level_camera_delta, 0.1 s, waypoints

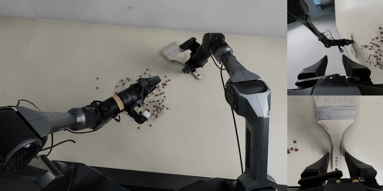R 227 778 518, -11 98 14, 78 0 63, 47. L 40 584 325, 80 14 58, -23 97 9, 46. Camera 790, 1 90 43, 100 -1 0

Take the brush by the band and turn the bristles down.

R498499502501501500499 L500500501500500500499
